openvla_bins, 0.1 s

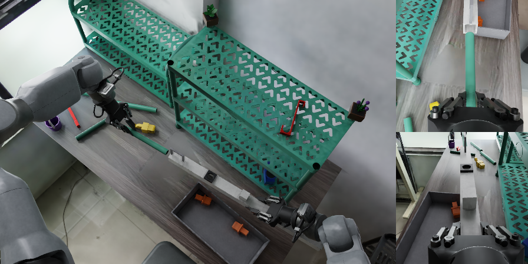R 171 232 1179, -67 -11 73, 53 -76 37, 34. L -226 1 1264, 40 61 68, -52 76 -38, 18. Camera 1320, 0 -43 -90

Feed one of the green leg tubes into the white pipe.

128 128 128 128 128 128 0 129 129 128 128 128 128 0
